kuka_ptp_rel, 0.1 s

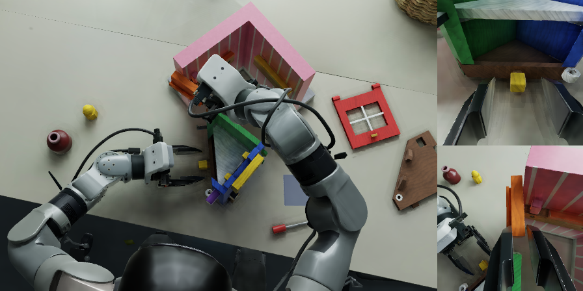R joints -82 -30 42 15 54 64 27, 359 51 170, 29 69 -66, 91 -41 -3, 13. L joints -21 50 -43 10 -39 -15 -43, 262 46 31, 29 -92 -26, -95 -30 1, 48. Camera 77 -32 936, 25 5 -97, 20 -98 0

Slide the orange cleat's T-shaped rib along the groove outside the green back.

R: PTP_REL {A1 0.05, A2 -0.03, A3 -0.02, A4 0.02, A5 0.00, A6 -0.08, A7 0.06}
R: GRIP(0.0)
L: PTP_REL {A1 -0.24, A2 -0.41, A3 -0.17, A4 0.04, A5 0.24, A6 0.30, A7 0.34}
L: GRIP(49.2)
